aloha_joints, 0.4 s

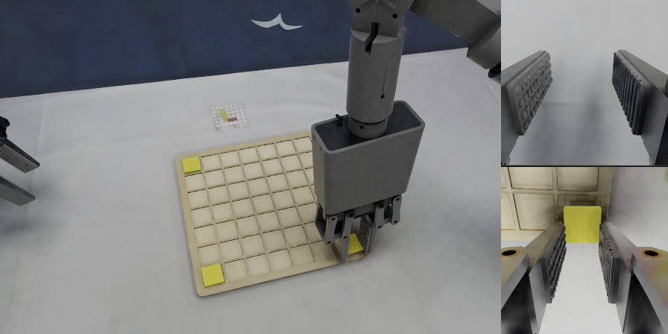R joints -38 97 65 -71 35 116 43, 394 -97 33, -15 -9 -98, 14 -99 7, 23. L joints 30 97 -111 -73 -23 123 66, 516 305 88, 0 -37 -93, -100 -5 2, 41. Camera 186 62 519, 58 -8 -81, -15 -99 -1
[0.526, 1.692, -1.933, -1.282, -0.399, 2.150, 1.153, 0.51, -0.666, 1.696, 1.138, -1.239, 0.618, 2.029, 0.759, 0.29]

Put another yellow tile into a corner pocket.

[0.526, 1.692, -1.933, -1.282, -0.399, 2.150, 1.153, 0.54, -0.667, 1.699, 1.134, -1.230, 0.614, 2.023, 0.762, 0.16]
